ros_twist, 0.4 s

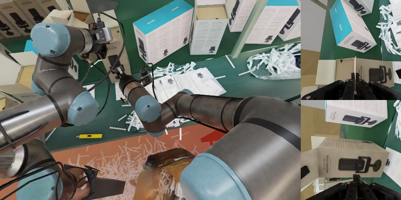R 483 272 176, 69 63 -37, -27 -25 -93, 0. L 546 312 288, 71 1 -70, -67 -27 -69, 3. Camera 77 2 749, 44 16 -88, 18 -98 -9

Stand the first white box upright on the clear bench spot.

right_twist: {linear: {x: 0.000, y: -0.002, z: 0.001}, angular: {x: 0.00, y: 0.00, z: 0.00}}
right_gripper: {position: 0.000}
left_twist: {linear: {x: 0.001, y: 0.000, z: -0.001}, angular: {x: 0.00, y: -0.02, z: 0.00}}
left_gripper: {position: 0.000}
